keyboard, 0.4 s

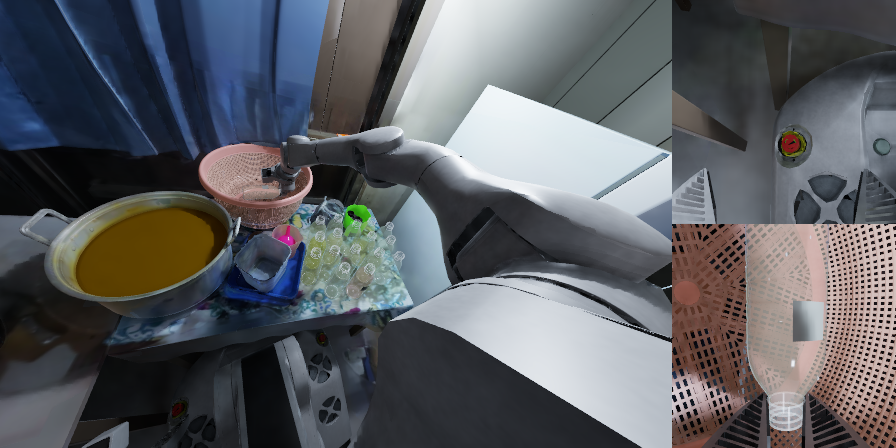R -121 601 738, -17 86 47, -30 -50 81, 29. L -259 771 -65, -15 94 31, 90 0 44, 119. Base. Head -30 50. Camera 649, 18 71 69, 97 -24 0

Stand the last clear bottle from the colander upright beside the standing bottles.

R> a2 r2 s4 x6
